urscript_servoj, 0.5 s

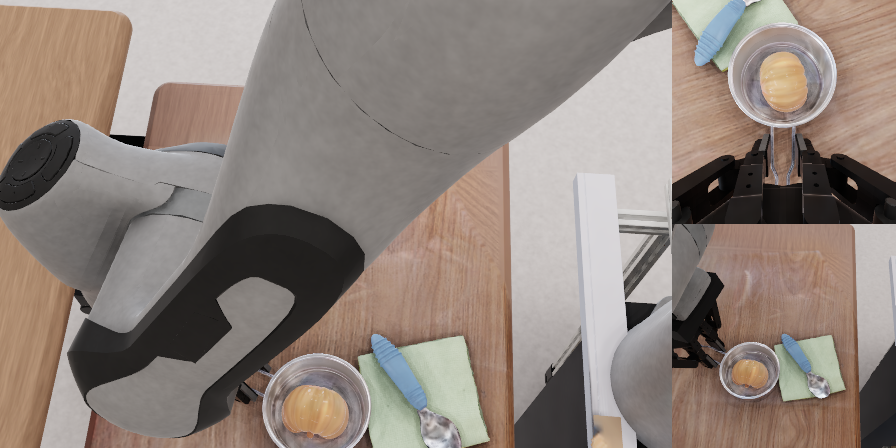R joints 17 17 -16 -137 15 133 144, 414 26 41, -32 10 -94, 34 94 -1, 21. Camera 317 245 792, 3 -45 -89, -100 -7 0
servoj([0.3012, 0.2914, -0.2726, -2.3882, 0.2636, 2.3169, 2.5135])
rq_move(192)

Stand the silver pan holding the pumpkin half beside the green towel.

servoj([0.2995, 0.3140, -0.2651, -2.3754, 0.2725, 2.3299, 2.4789])
rq_move(254)
